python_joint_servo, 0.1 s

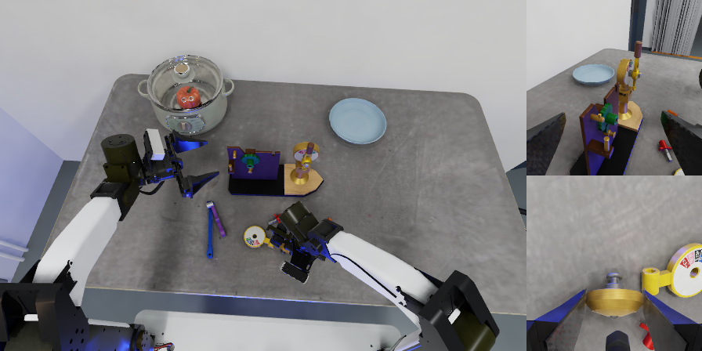R joints 43 101 62 -35 -5 -113, 260 -45 23, 10 24 -96, 39 88 26, 50. L joints 2 91 61 4 65 24, 405 162 233, 42 -89 -20, -90 -43 2, 88. Camera 67 23 820, 46 1 -89, 5 -100 1
right.servo_j([0.745, 1.762, 1.079, -0.611, -0.089, -1.981])
right.gripper.move(0.050)
left.servo_j([0.039, 1.589, 1.056, 0.075, 1.130, 0.426])
left.gripper.move(0.088)

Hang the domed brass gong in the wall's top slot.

right.servo_j([0.746, 1.736, 1.106, -0.660, -0.090, -1.980])
right.gripper.move(0.009)
